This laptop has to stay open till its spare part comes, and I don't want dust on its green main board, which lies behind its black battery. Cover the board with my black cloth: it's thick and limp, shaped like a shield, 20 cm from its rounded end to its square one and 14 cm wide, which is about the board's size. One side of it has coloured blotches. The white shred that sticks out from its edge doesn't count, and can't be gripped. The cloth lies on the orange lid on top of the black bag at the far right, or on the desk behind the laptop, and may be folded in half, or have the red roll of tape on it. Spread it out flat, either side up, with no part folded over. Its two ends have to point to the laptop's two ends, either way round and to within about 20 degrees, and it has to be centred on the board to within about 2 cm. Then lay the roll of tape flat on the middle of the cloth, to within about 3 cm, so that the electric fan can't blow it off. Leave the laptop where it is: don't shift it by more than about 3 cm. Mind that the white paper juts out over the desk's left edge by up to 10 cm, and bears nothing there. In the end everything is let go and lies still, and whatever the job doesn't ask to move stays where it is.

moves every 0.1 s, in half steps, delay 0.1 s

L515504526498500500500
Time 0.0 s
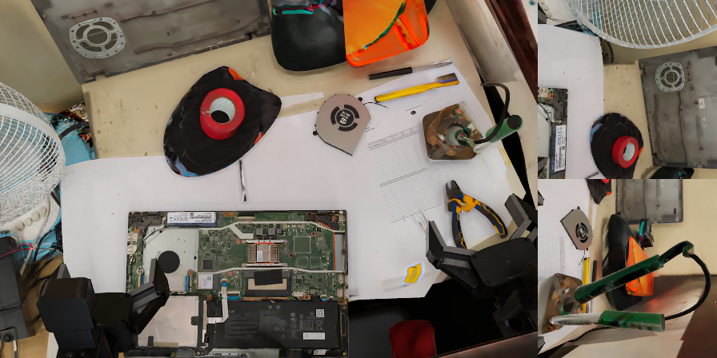C575 R561679290470528591595499532107e596617172 L446679269493557582600502507107e454619145

L532510551496500499500
L536502561498502498500e477552551
L536504561498502498500e472550557
L536506563496502499500
L537504559
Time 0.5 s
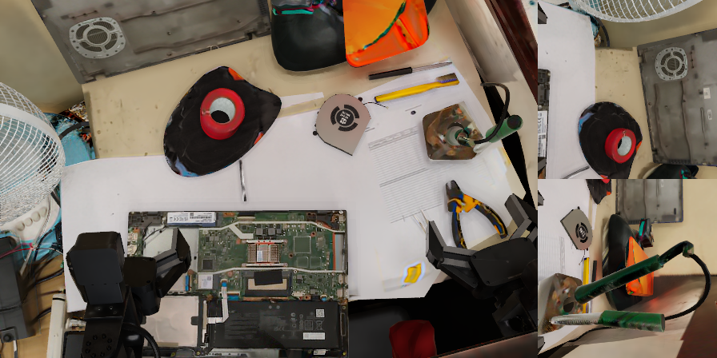C575 R561679290470528591595499532107e596617172 L455682282494561579600502507107e452630156

L536502563498502498500
L536508563496502499500e490544573
L534504561498502500500e487536571
L534506561496504499495
L536506563496502499495
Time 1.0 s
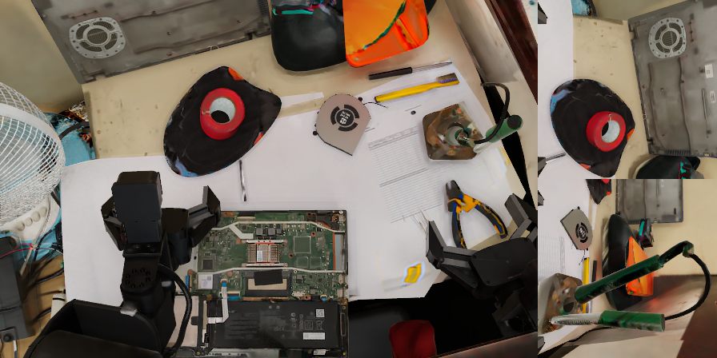C575 R561679290470528591595499532107e596617172 L462684295495564577600501505106e452639172

L534502561498500498500
L537506559496500498500e499520572
L535506559496502499500e492518578
L529504558498504502500
L520502535
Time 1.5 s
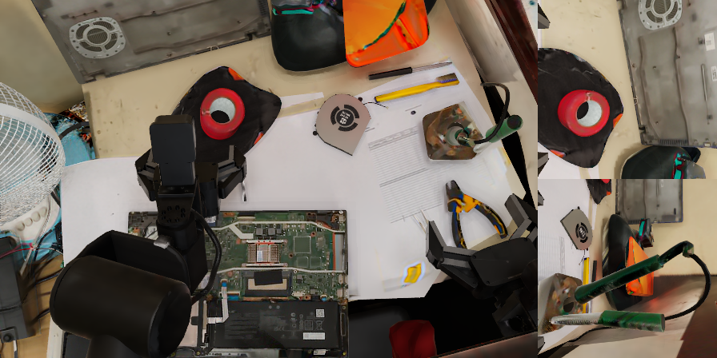C575 R561679290470528591595499532107e596617172 L472687311497567574600500504102e453645190

L518502529
L516504528498500500500e487502541
L516502528e480502544
L509500525498500502500
L512502518
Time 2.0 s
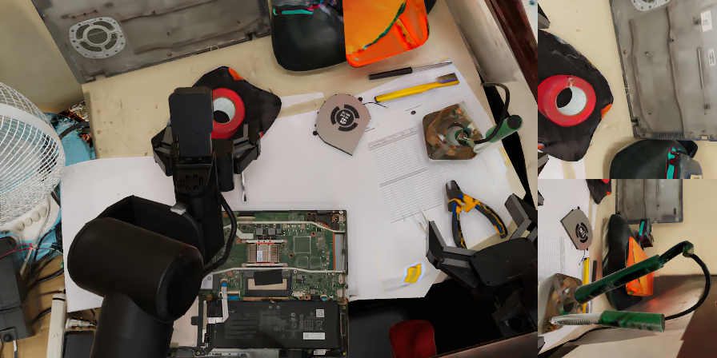C575 R561679290470528591595499532107e596617172 L475688317497568573600500504102e453646199

L510500515e485498524
L508502513e475496523
L504500515
L506500513
L506500513498502500500
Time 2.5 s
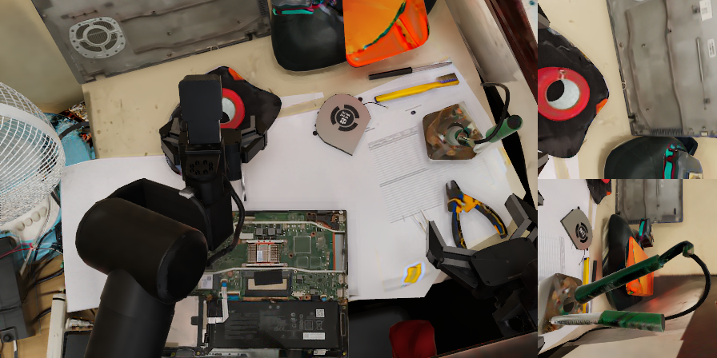C575 R561679290470528591595499532107e596617172 L478688320497569572600500504102e451646204

L505500509e488498517
L503498506e487498508
hold
hold
hold
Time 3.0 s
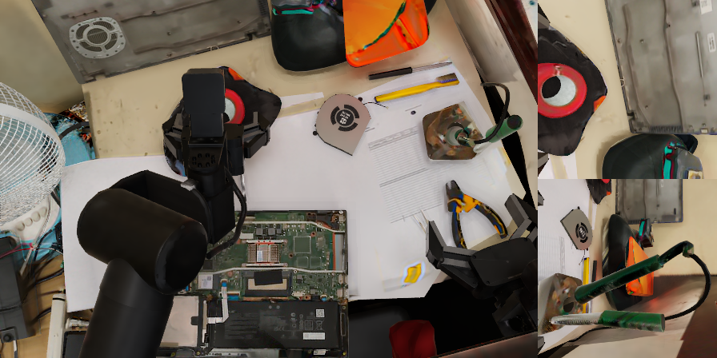C575 R561679290470528591595499532107e596617172 L478688321498570572600500503102e450646207

hold
L498516518
L498532532
L500526528
L501522522500500500494e485494524
L501522520502500500494e481494524
L496522518500500502495
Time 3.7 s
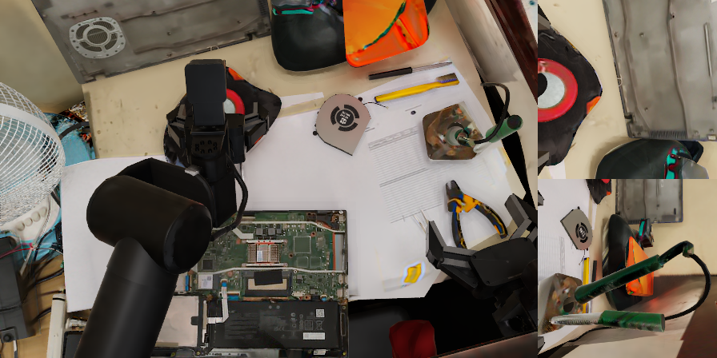C575 R561679290470528591595499532107e596617172 L478695328497569572600500504098e449645212

L500518512
L503508510
L503508506e484494512
L503510506e480494512
L498512504
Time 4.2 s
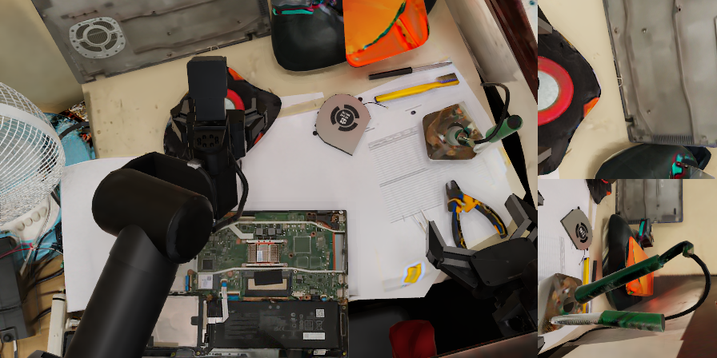C575 R561679290470528591595499532107e596617172 L478698330497570572600500504096e447644215

L501512504
L499512504
L501508504
L504502502500500498462e489496507
L504498501500502498462e487496504
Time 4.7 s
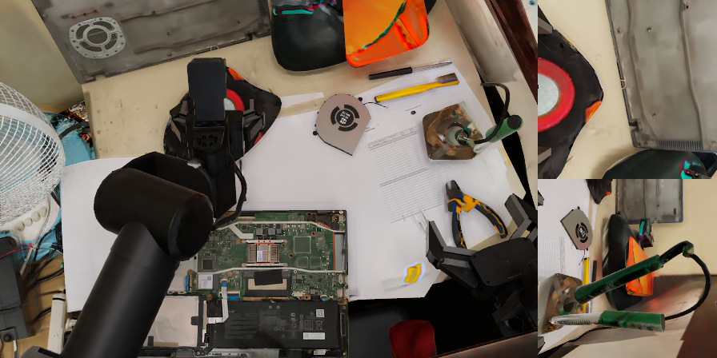C575 R561679290470528591595499532107e596617172 L478701331498570572600499504086e446644217

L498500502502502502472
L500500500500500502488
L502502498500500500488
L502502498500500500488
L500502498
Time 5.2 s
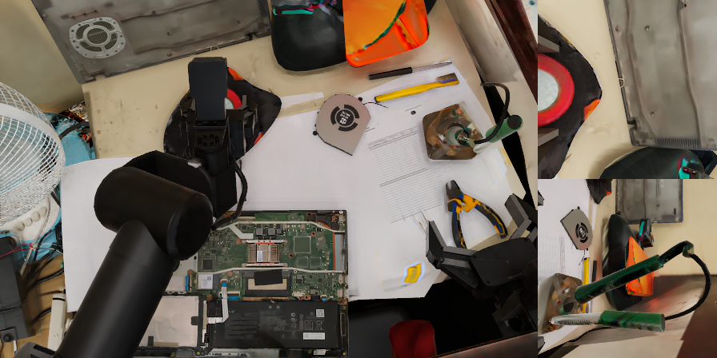C575 R561679290470528591595499532107e596617172 L478701331497569572600500504070e444643215

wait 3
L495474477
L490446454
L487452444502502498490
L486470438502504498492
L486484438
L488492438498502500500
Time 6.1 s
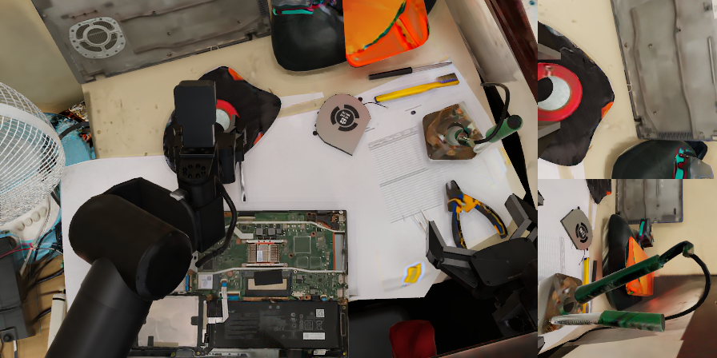C575 R561679290470528591595499532107e596617172 L475692318499569572600500502059e438643206

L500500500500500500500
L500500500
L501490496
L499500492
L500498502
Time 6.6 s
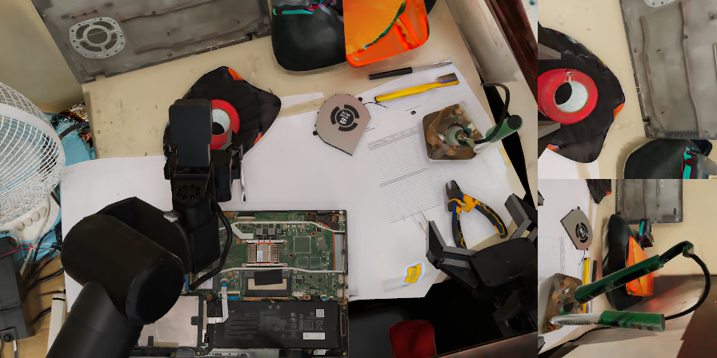C575 R561679290470528591595499532107e596617172 L475691313499569572600500502059e436642201

L500496502
L500496502
L501496506500500498516
L503496508500498498516
L506496513500498500527
L506496515500498500519
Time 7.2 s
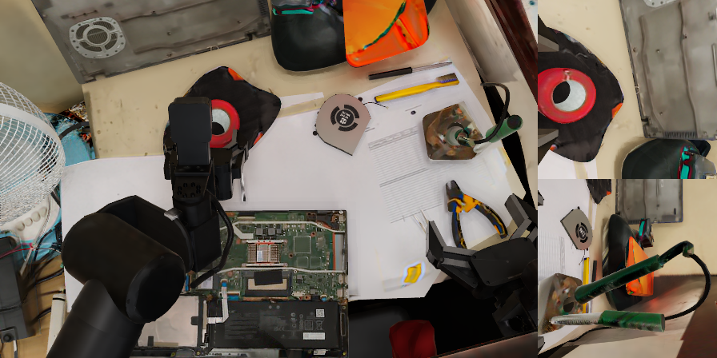C575 R561679290470528591595499532107e596617172 L475691314499569572600500502075e437643202

L505504525500498500519
L504514535500500500511
L503518539
L502518533
L503516527
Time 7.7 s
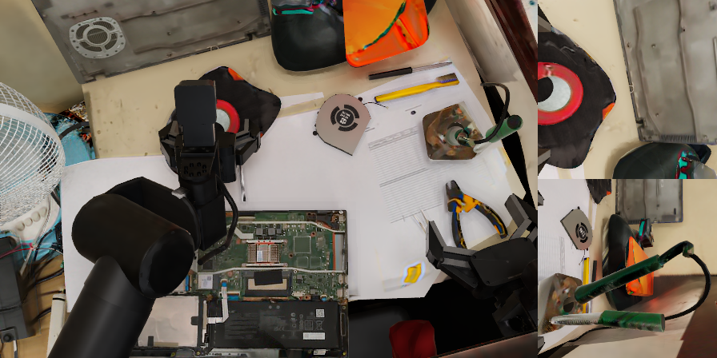C575 R561679290470528591595499532107e596617172 L476694321498570572600500503098e440643208

L501512522
L500506516
L501506510500500500495
L503510508500500500495
L503510508
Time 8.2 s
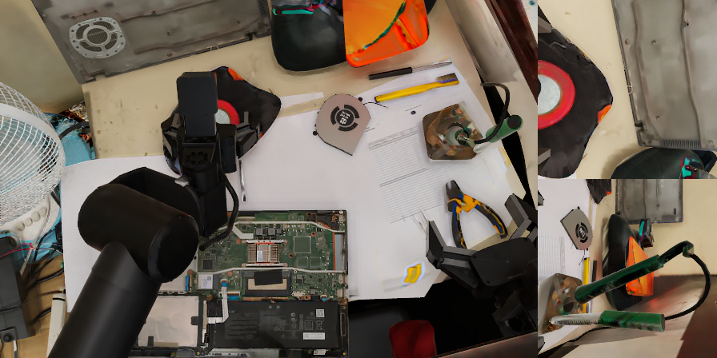C575 R561679290470528591595499532107e596617172 L475698325498570572600500504095e441643211

L503510506
L503510508
L503508506e491496511
L501502504502500500464e489496509
L498498504502500500464
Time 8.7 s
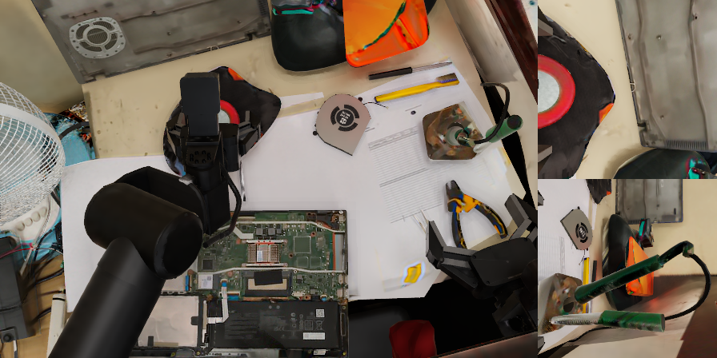C575 R561679290470528591595499532107e596617172 L476700326498569572600499504084e441643213

L500498502500500500474
L500498502500500500489
L500498502500500500489
L500498502500500500489
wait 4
L495474479
L491448459
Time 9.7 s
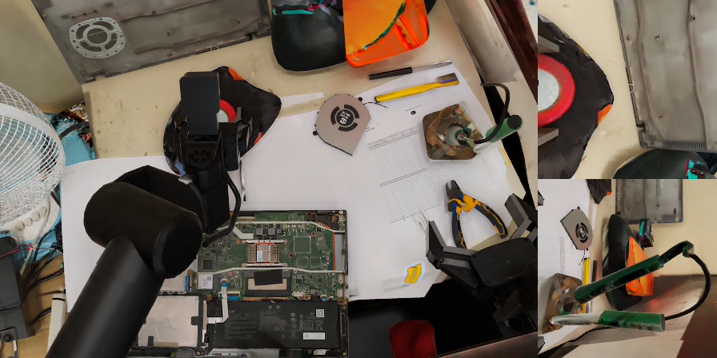C575 R561679290470528591595499532107e596617172 L476698325498570572600499504070e439643211

L489456442500502500490
L488474434
L490486440500504500490
L490496438500506500490
L489504432
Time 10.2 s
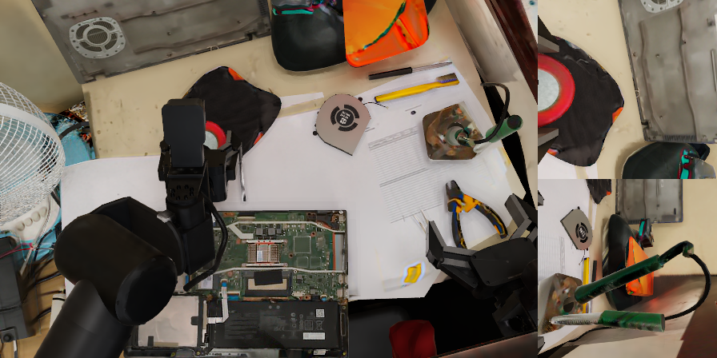C575 R561679290470528591595499532107e596617172 L472690311499569573600500501070e431640199

L490510424498506500490
L490510424498506500490
L487508426498506500490
L490508424498506500490
L488508424500506500490e476464436
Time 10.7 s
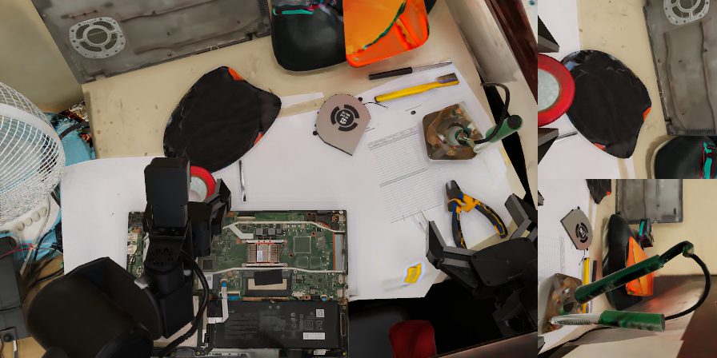C575 R561679290470528591595499532107e596617172 L469691294502569572600500497070e423634186

L490508424498506500490e478460437
L488510422498504500490
L487506426500506500490
L490510420498506500490
L490508424498506500490
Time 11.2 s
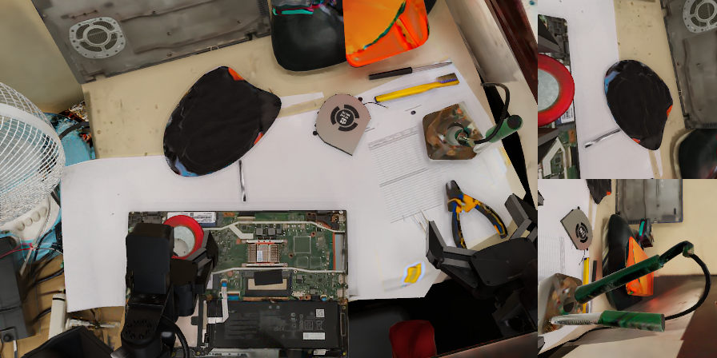C575 R561679290470528591595499532107e596617172 L465692275506568573600500492070e415621172

L490510422496506499490
L490508424498506500490
L491508432498506500490
L495508449
L495512461
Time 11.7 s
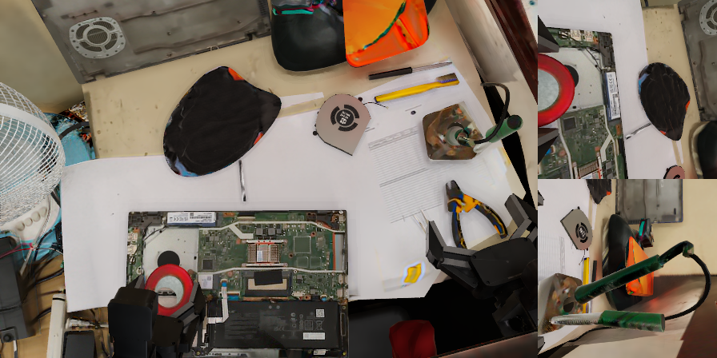C575 R561679290470528591595499532107e596617172 L463694259509569572599500488070e409610165

L496516467498502498490
L498516469498504500490
L497512473
L501510480
L502512488
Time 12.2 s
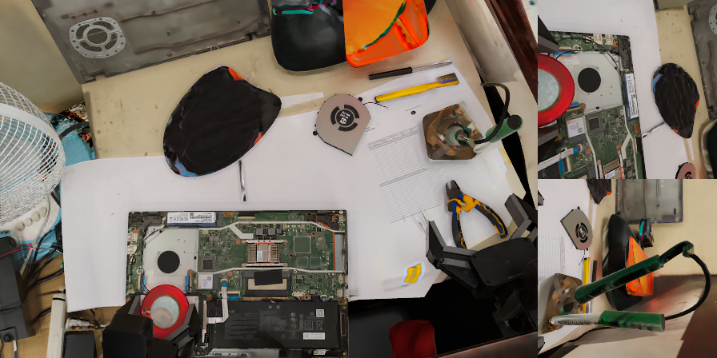C575 R561679290470528591595499532107e596617172 L461697253509569571599500487070e409607164

L503514494
L504514499
L502512500
L502512500
L502510498e511508491
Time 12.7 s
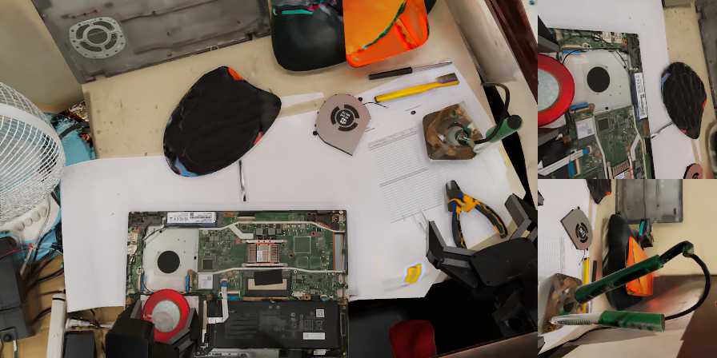C575 R561679290470528591595499532107e596617172 L461700252510570571599500486070e410609163

L504506499e509504491
L502504496
L502504496
L502504496
L502504496
L501504496
L501502496
L502502496
L502504496
L502504496
L501504496
L501502496
L502502496
L502504496498502498514
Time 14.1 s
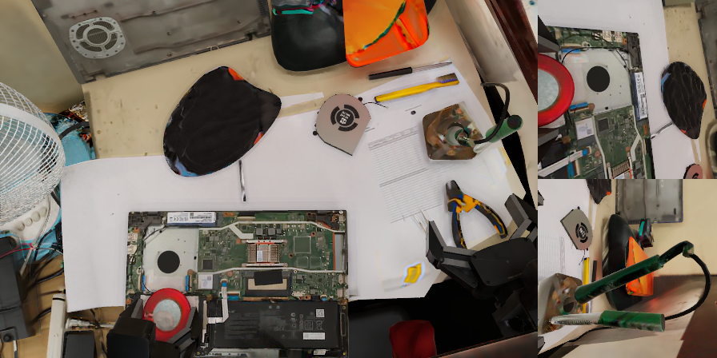C575 R561679290470528591595499532107e596617172 L462700253510569572599500487070e411609162

L502504496498502498505
hold
hold
hold
hold
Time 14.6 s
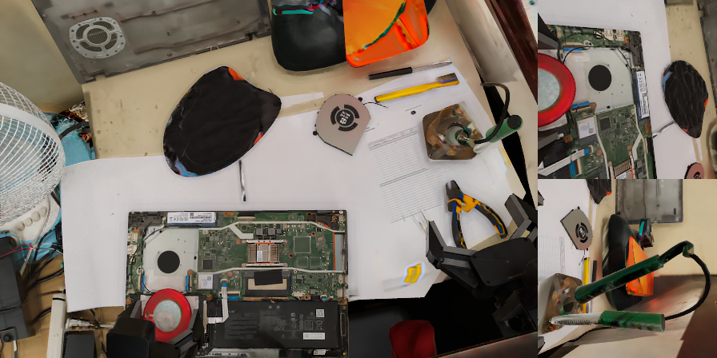C575 R561679290470528591595499532107e596617172 L462701252511570571599499486075e411609162

hold
L500500500500500500517
L500500500500500500517
L500500500500500500512
hold
hold
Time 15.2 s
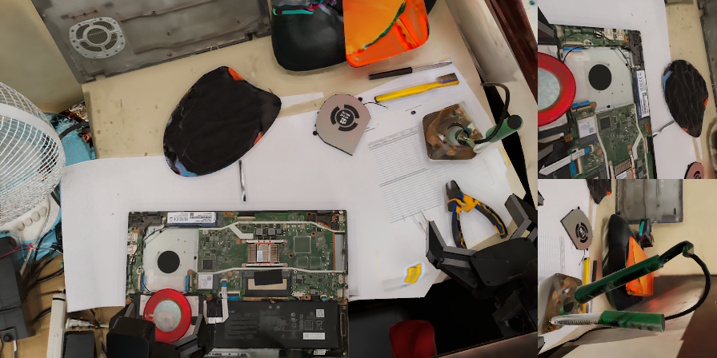C575 R561679290470528591595499532107e596617172 L462701252511570571599499486092e410608163

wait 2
L502456500
L504412501
L516434530497510508490
L528476552490518515490
L525484568492514513493
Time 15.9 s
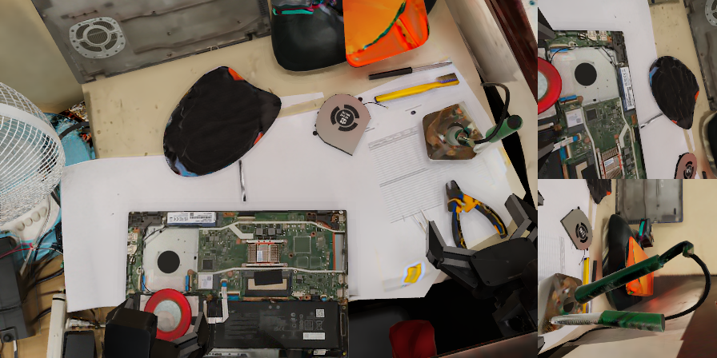C575 R561679290470528591595499532107e596617172 L465691256511575566598504479084e407607168

L527486572494514511489
L529494574494514511490
L530492581496514512493
L519492555499510508500
L519492555497510508490
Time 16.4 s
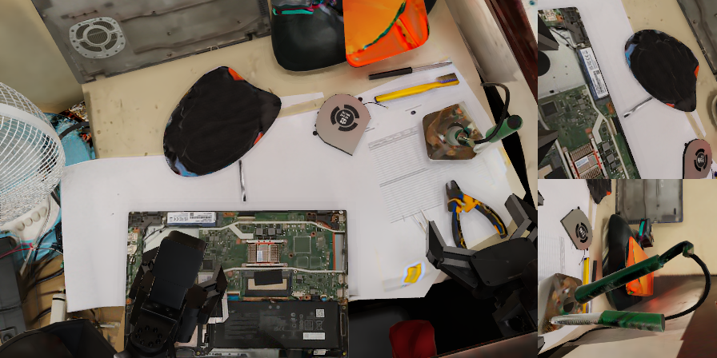C575 R561679290470528591595499532107e596617172 L471690271511580560594512467073e413624181

L527502560491512511491
L530494581494514513494
L519494555499510508500
L519494555499510508490
L525502560490514513490
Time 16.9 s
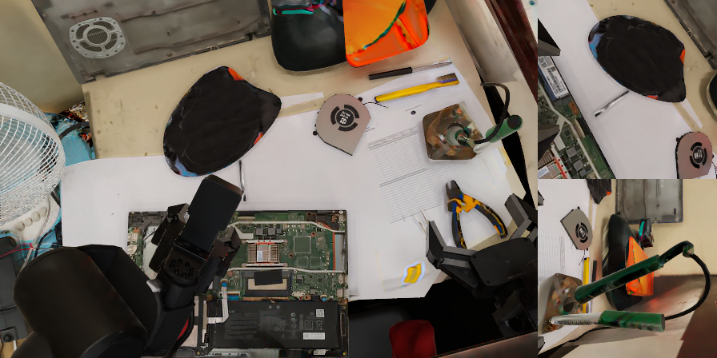C575 R561679290470528591595499532107e596617172 L476691282509585552589517457063e420633197

L532496577493516511493
L521494553497510506500
L520496549497510510490
L527502558490514513490e523488602
L531496571493514511494e522476614
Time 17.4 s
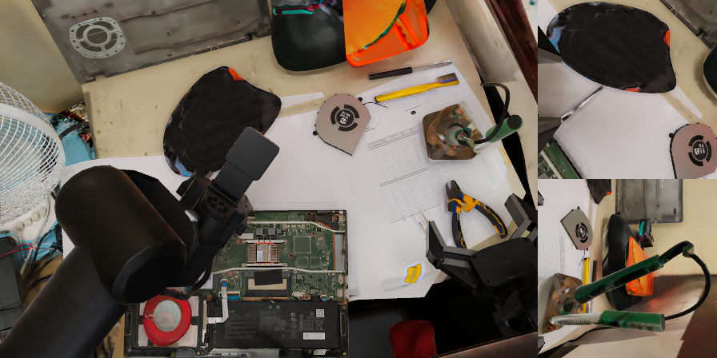C575 R561679290470528591595499532107e596617172 L483693296507590543580520444047e429637219

L511494554498510512500
L513496540497508510490
L515500536495508507490
L515496538497508506494e502468563
L510498530497508506500e497464556
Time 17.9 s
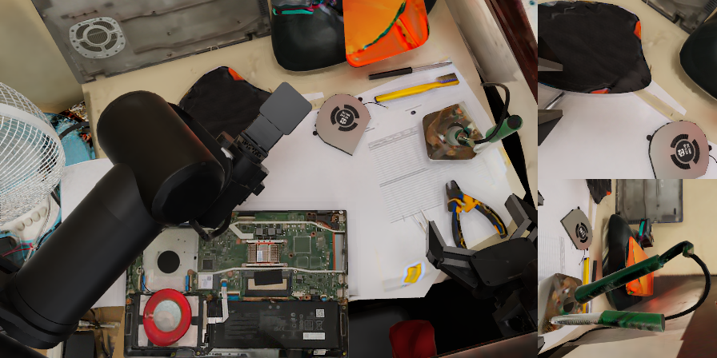C575 R561679290470528591595499532107e596617172 L487693306504592539575523438037e433633235

L502498529499506508500
L507498521499504504500
L508498517499504504500
L506498517e495470536
L506496515498504502500e491466537
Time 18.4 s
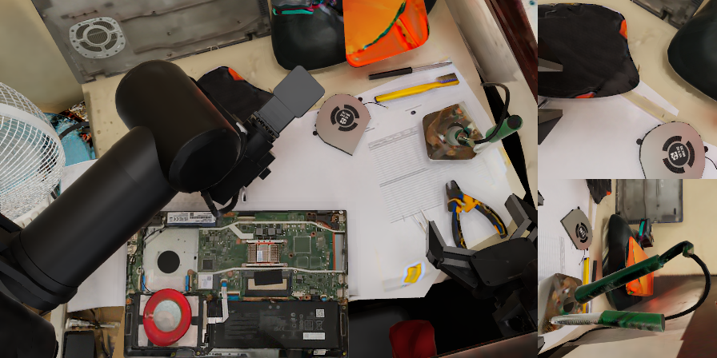C575 R561679290470528591595499532107e596617172 L490693311503593536571523434037e434627245

L495496520499504506500
L502496514
L503498506e498484516
Le494484513
L495498505
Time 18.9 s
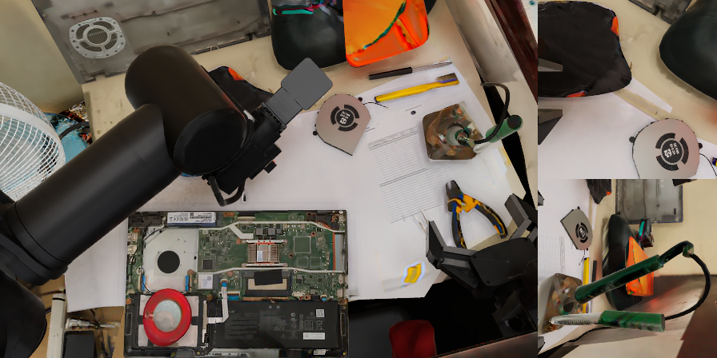C575 R561679290470528591595499532107e596617172 L490693313501594535570524433037e433623250

hold
hold
hold
hold
L500516502
L499530504
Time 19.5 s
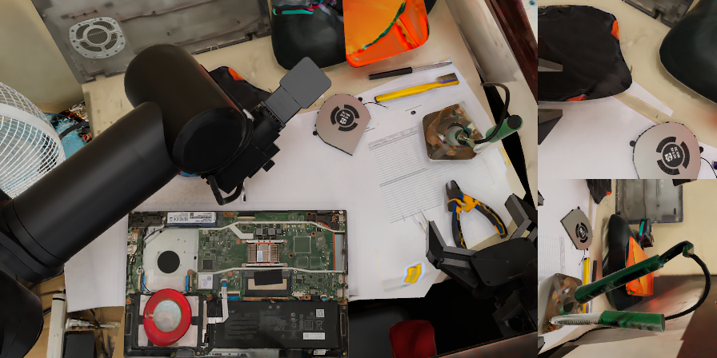C575 R561679290470528591595499532107e596617172 L490694314501593536570525433037e433622251

L500524500
L500518500500500502500
L502518502e498486514
L500520500e496484516
L491516505
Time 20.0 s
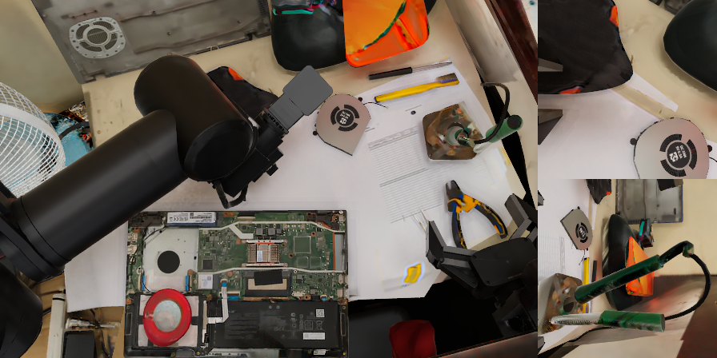C575 R561679290470528591595499532107e596617172 L490700314501593536569525433037e433621251

L496510501
L498508500
L500510502
L500512500
L500510500
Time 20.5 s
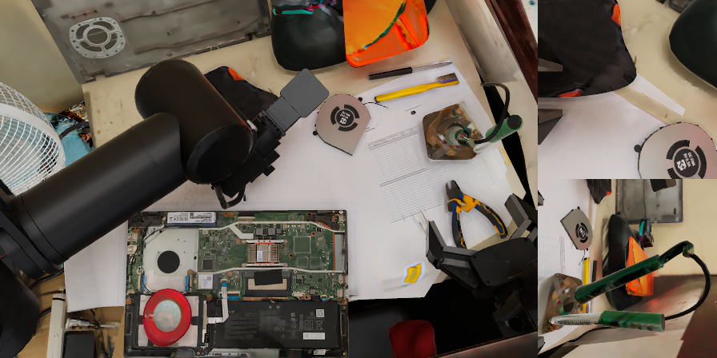C575 R561679290470528591595499532107e596617172 L489702314500593536569526433037e433620252

L502510498e501492508
L502506498500500502463e499492508
L496500503502500502463
L498500500500500500477
L498500500500500500490
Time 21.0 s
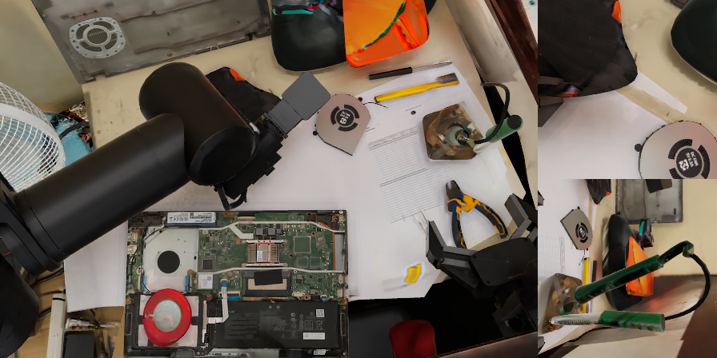C575 R561679290470528591595499532107e596617172 L490703314500593536569526433010e433620253

L498500500500500500490
L498500500500500500490
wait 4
L498472500500510500491
L496444498500520500491
L497436494502526500491
